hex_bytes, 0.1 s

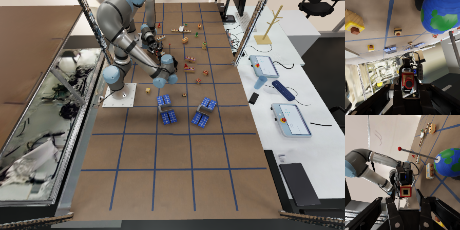R -117 803 1013, -35 9 93, 26 97 0, 56. L -129 802 1038, 41 16 -90, 90 -24 37, 31. Camera 991, -1 87 49, 100 1 0

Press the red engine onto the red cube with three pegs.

8057FF7E88008008005D6800800800800800800FFD
